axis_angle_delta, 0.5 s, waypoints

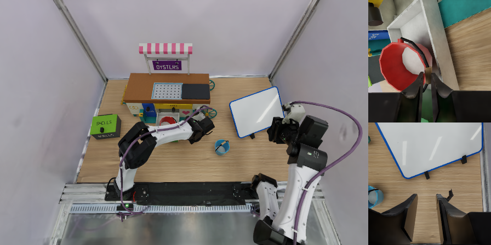R 207 -351 234, 82 -1 -57, -1 -100 1, 31. L 312 62 75, 71 34 -62, -29 -66 -69, 10. Camera -116 13 863, 51 2 -86, -1 -100 -2

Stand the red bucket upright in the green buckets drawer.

right position: 0.0 0.0 0.0; rotation: 0.46 0.61 0.64 0.1; gripper: 3.1
left position: 0.0 0.5 0.2; rotation: 0.83 0.48 0.28 0.7; gripper: 0.5
